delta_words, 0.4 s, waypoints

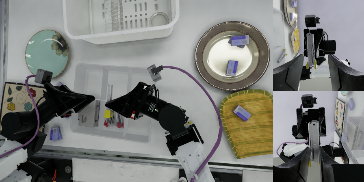R -178 529 -22, -91 5 41, 3 100 -6, 17. L -257 519 -8, 83 1 56, 0 -100 2, 47. Camera 707, -20 98 2, 98 20 0

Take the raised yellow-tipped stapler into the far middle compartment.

R left 4 up 10 near 5 tipaway 3 ccw 1 tipleft 1 close 15 L right 2 away 7 ccw 1 close 1
